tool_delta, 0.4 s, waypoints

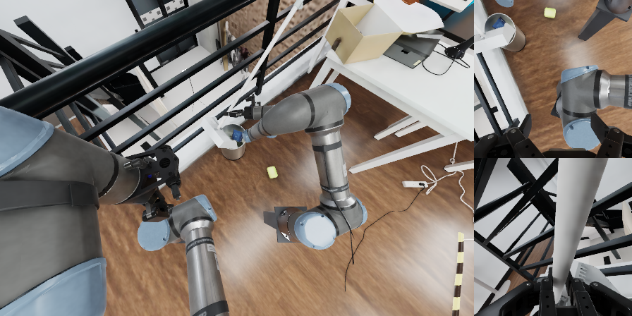R -61 722 541, -95 26 17, 30 66 69, 21. L -196 400 43, 0 100 0, 39 0 -92, 87. Camera 1322, 0 94 33, 100 0 0

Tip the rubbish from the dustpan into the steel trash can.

R516524482506504511479 L500500500
